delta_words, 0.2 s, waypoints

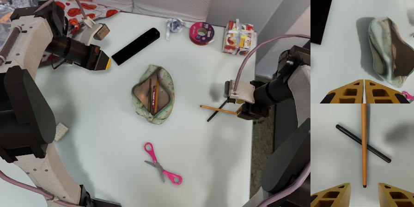R 258 637 232, -33 94 5, 18 2 98, 29. L -145 582 350, 66 75 8, 67 -53 -52, 0. Camera 701, 0 93 36, 100 0 0

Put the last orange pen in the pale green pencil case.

R left 1 down 2 near 1 tipaway 0 close 1 L right 0 tipaway 0
